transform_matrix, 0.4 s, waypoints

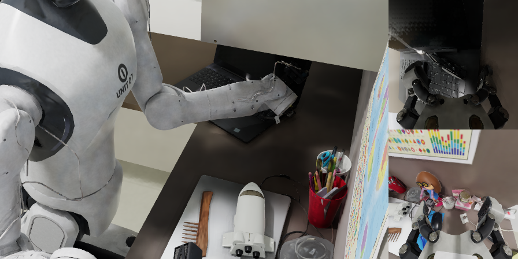R 459 -347 276, 94 25 -25, 25 -97 1, 120. L 362 582 32, -7 77 -63, 85 -29 -45, 120. Camera 536 -710 967, -26 72 -64, 94 34 0
right matrix: 0.245 0.255 0.936 0.459 0.070 -0.967 0.245 -0.347 0.967 0.005 -0.254 0.276; gripper: 0.120
left matrix: 0.529 0.846 -0.072 0.362 0.567 -0.289 0.771 0.582 0.631 -0.449 -0.633 0.032; gripper: 0.120

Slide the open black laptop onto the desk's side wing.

left matrix: 0.529 0.845 -0.080 0.356 0.570 -0.283 0.771 0.584 0.629 -0.454 -0.631 0.031
